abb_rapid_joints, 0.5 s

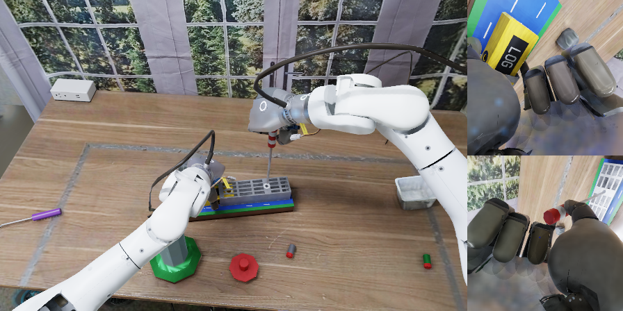R joints -6 -46 -36 -105 -49 46 46, 599 -105 268, 47 -27 -84, -62 -78 -9, 12, tips -52 -152 228, -54 -177 230, -27 -144 133, -6 -146 124, 10 -148 125. L joints 30 22 47 -101 81 22 -56, 574 49 53, -2 21 -98, 100 9 0, 58, tips -71 131 225, -70 201 225, -29 150 123, -9 152 120, 9 156 115. Camera 20 -27 878, 65 1 -76, 2 -100 0
T_ROB_R: MoveAbsJ [-6.5,-45.9,-35.9,-104.5,-48.9,46.4,45.9], vmax, fine, tool0;
T_ROB_R: g_MoveTo 12.1;
T_ROB_R: Set_thumb [-52.0,-152.3,227.8];
T_ROB_R: Set_index [-53.7,-176.8,229.8];
T_ROB_R: Set_middle [-27.3,-144.5,132.8];
T_ROB_R: Set_ring [-5.9,-146.4,123.9];
T_ROB_R: Set_little [10.4,-147.9,124.6];
T_ROB_L: MoveAbsJ [30.3,21.6,47.2,-100.7,81.0,22.0,-56.0], vmax, fine, tool0;
T_ROB_L: g_MoveTo 57.7;
T_ROB_L: Set_thumb [-70.6,130.6,224.9];
T_ROB_L: Set_index [-69.9,200.8,225.2];
T_ROB_L: Set_middle [-29.1,150.0,122.8];
T_ROB_L: Set_ring [-8.8,152.2,119.8];
T_ROB_L: Set_little [9.2,155.7,114.9];

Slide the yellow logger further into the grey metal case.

T_ROB_R: MoveAbsJ [-7.3,-46.1,-36.0,-104.3,-50.1,46.4,44.6], vmax, fine, tool0;
T_ROB_R: g_MoveTo 0.0;
T_ROB_R: Set_thumb [-52.5,-151.5,228.2];
T_ROB_R: Set_index [-53.4,-176.1,229.6];
T_ROB_R: Set_ring [-6.0,-146.5,123.8];
T_ROB_L: MoveAbsJ [29.7,21.8,34.7,-104.6,68.0,27.2,-68.0], vmax, fine, tool0;
T_ROB_L: g_MoveTo 66.8;
T_ROB_L: Set_thumb [-72.4,127.2,224.9];
T_ROB_L: Set_index [-72.1,205.2,225.0];
